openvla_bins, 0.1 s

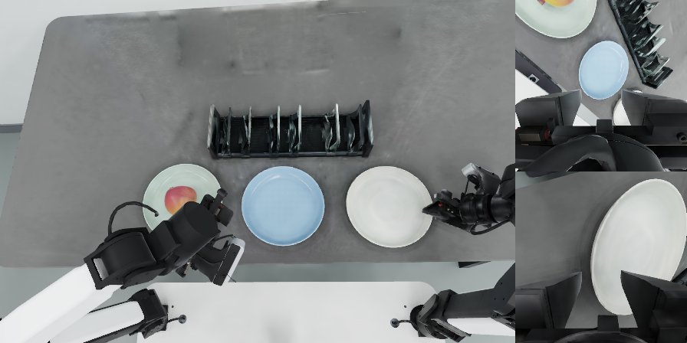R 397 97 870, -46 17 87, -83 -42 -36, 43. L -68 98 714, 38 -10 92, 46 -84 -28, 53. Camera 916, -7 -36 -93

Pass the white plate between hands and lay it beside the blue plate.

131 123 114 128 128 128 127 128 128 128 128 128 128 154
